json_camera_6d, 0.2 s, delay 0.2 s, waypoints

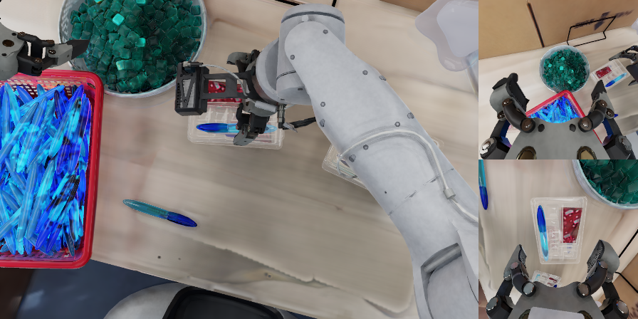R 0 -86 869, -35 14 93, 3 -99 16, 120. L -251 -184 732, 43 -58 69, 86 50 -11, 121. Camera 926, 0 -16 -99
{"right": {"position": [0.000, -0.086, 0.869], "rotation": [-0.938, -0.087, -0.337, 0.035, -0.987, 0.157], "gripper": 0.120}, "left": {"position": [-0.251, -0.184, 0.732], "rotation": [0.288, -0.638, -0.714, 0.857, 0.505, -0.106], "gripper": 0.121}}

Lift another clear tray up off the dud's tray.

{"right": {"position": [-0.001, -0.087, 0.886], "rotation": [-0.938, -0.095, -0.332, 0.043, -0.986, 0.160], "gripper": 0.121}, "left": {"position": [-0.251, -0.184, 0.732], "rotation": [0.288, -0.638, -0.714, 0.857, 0.505, -0.106], "gripper": 0.121}}
